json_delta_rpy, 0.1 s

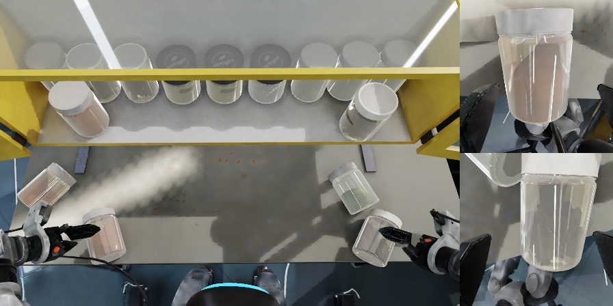R 211 -355 100, 39 37 -84, -36 -78 -51, 82. L 180 348 95, 33 -45 -83, 34 -76 55, 82. Camera 90 7 805, 41 3 -91, 6 -100 0

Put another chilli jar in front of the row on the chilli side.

{"right": {"position": {"x": -2.2, "y": -0.1, "z": -1.6}, "rotation": {"roll": 0.3, "pitch": 0.5, "yaw": -0.4}}, "left": {"position": {"x": -1.9, "y": -0.5, "z": -1.4}, "rotation": {"roll": 0.0, "pitch": 0.6, "yaw": 0.1}}}
